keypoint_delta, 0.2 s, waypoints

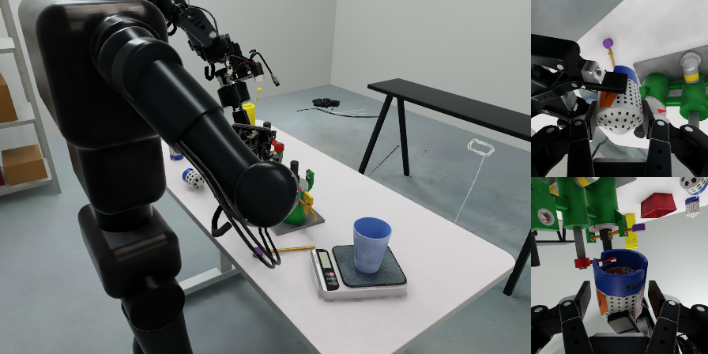R -36 434 930, 4 26 97, -99 -12 7, 68. L -37 424 933, 30 86 -41, 2 42 91, 51. Camera 652, 0 48 88, 100 0 0

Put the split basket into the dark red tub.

R501495478504501499495500499 L500494506500483464502517539
